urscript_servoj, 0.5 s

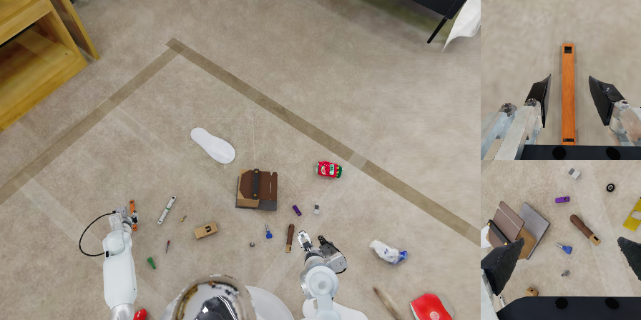R joints -95 70 42 136 96 -18 65, 321 -312 283, 56 -9 -82, -75 -48 -46, 95. L joints 59 -74 -43 -71 -13 32 5, 506 452 56, 63 15 -77, 23 -97 0, 41. Camera 80 -30 1531, 43 -2 -90, -1 -100 2
servoj([-1.6510, 1.2232, 0.7328, 2.3773, 1.6719, -0.3182, 1.1423]) # right
rq_move(0) # right
servoj([1.0276, -1.2857, -0.7426, -1.2317, -0.2231, 0.5632, 0.0822]) # left
rq_move(146) # left

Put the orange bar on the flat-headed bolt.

servoj([0.9788, -1.2841, -0.7160, -1.0980, -0.2126, 0.4747, 0.0880]) # left
rq_move(149) # left
